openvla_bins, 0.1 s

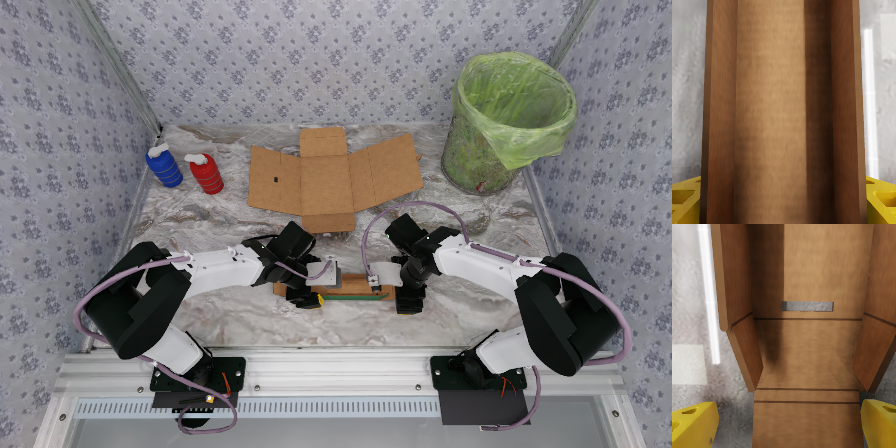R 154 160 869, -17 50 85, 1 -86 51, 73. L -40 156 880, 52 41 75, -1 88 -48, 57. Camera 853, -1 -50 -87

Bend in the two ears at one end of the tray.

123 127 128 128 125 130 204 128 128 128 128 128 128 125
